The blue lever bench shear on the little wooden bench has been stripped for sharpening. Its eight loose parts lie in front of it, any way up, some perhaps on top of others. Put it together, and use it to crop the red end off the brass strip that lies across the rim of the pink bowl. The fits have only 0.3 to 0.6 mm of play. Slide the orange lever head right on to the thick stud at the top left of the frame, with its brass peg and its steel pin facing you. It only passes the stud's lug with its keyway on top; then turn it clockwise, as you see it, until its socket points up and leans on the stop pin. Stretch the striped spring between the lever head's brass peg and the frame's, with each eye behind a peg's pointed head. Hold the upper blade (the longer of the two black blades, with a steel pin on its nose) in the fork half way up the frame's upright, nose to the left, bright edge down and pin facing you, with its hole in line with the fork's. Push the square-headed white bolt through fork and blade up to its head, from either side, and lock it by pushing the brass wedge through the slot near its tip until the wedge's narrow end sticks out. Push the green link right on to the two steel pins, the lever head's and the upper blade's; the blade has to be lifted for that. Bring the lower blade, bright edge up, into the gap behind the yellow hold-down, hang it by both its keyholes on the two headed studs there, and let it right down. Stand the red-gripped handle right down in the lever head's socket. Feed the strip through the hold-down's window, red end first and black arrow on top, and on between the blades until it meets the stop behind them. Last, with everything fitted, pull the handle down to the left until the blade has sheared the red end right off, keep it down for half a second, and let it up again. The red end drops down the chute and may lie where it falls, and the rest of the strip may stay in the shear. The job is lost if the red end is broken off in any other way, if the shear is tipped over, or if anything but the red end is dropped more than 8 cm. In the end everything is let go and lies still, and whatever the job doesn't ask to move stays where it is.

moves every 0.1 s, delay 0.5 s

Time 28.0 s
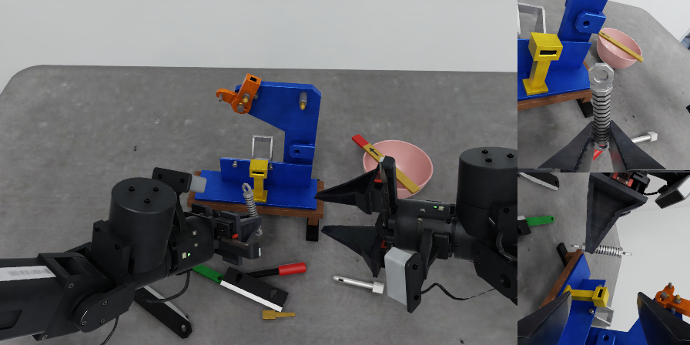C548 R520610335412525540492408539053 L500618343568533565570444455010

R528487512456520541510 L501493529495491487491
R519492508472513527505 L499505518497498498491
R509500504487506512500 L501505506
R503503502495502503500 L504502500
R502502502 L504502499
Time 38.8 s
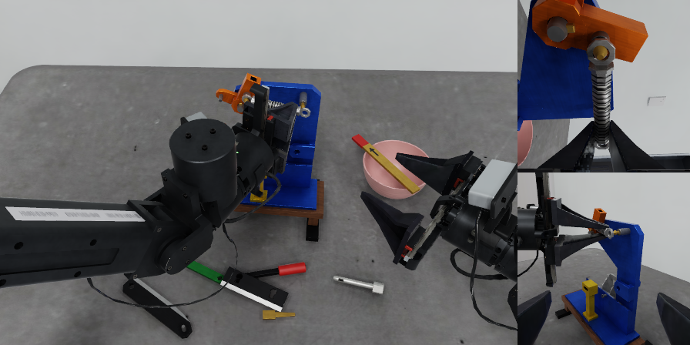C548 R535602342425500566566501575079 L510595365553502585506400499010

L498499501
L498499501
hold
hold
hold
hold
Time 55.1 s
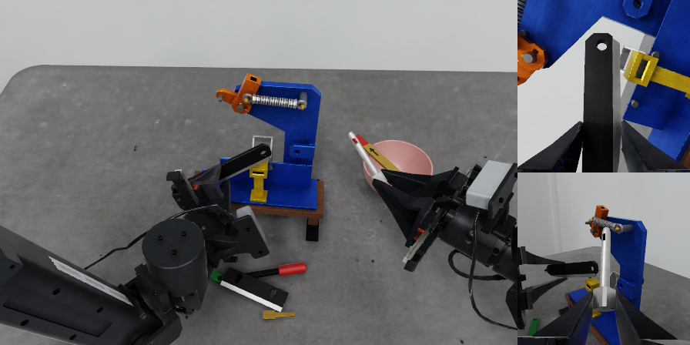C548 R535603341424501565565502576016 L487618359526504597526596489029

L502501507
L501495502
L501495502
L501495502
L501495502
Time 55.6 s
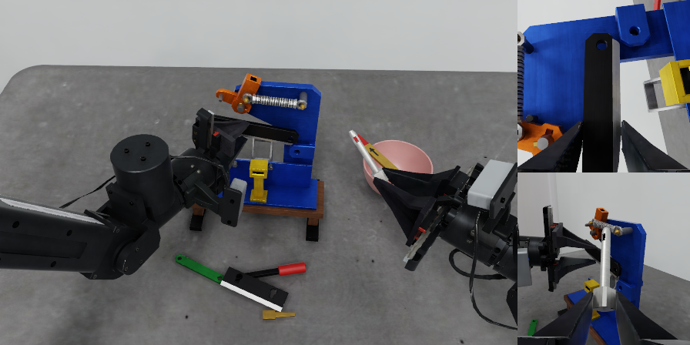C548 R535602341424500565565501576016 L494611371561507579486599501029

L500496501
L500497501
L500498501
hold
hold
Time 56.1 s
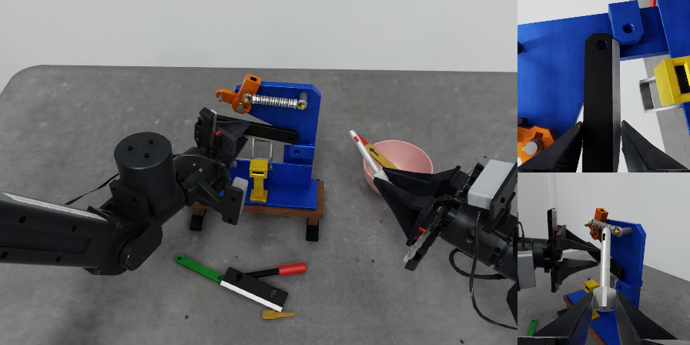C548 R535602341424500565565501576016 L494612372561508579486599501029

hold
hold
L499500501
L498501502
L498501502500499499490
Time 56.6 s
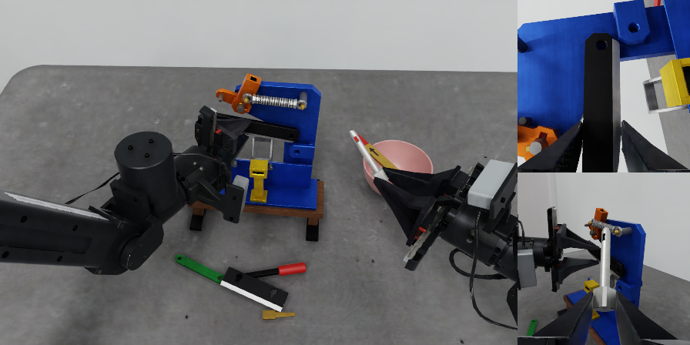C548 R535602341424500565565501576016 L495611373561506579487599502029

L498501502
L500502501
L502503500
L502504499
L502503499
L501505499
L501507499
L501507499
L501508499
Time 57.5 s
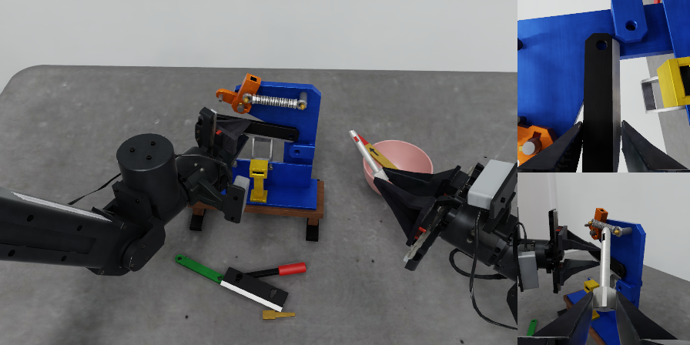C548 R535602341424500565565501576016 L495612373560506580488599502029

L501509498
L501507498
L502507498
L503507499
L502506499
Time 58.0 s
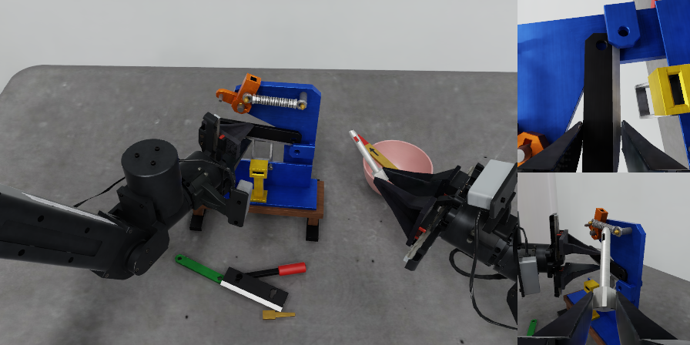C548 R535602341424500565565501576016 L496614373560505580488599503029

L503505499
L504505499
L503505499
L501502499
hold
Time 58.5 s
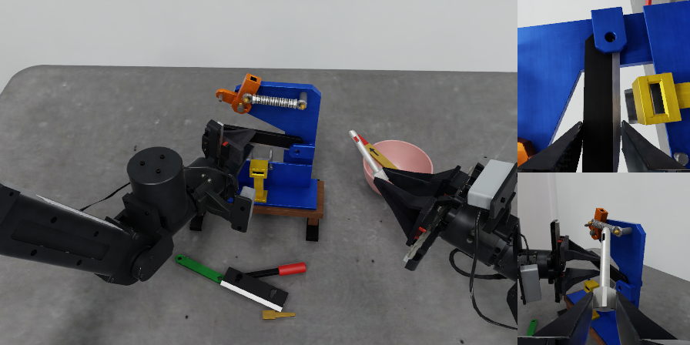C548 R535602341424500565565501576016 L497617373560506580488599502029

hold
R487509504487507510490
R474518508473514521490
R470524510465518527490
R472524512463520528490
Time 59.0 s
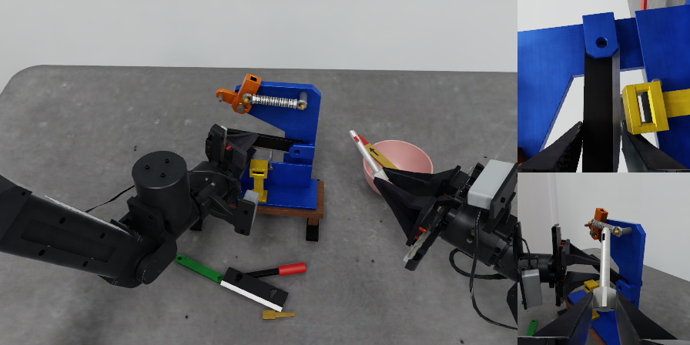C548 R535602341424500565565501576016 L497618373560506580488599502029

R472525511462520528490
R472524511463520528490
R472526511463520528490
R471527510463519528490
R484518515476513518490
R498508520489506508490
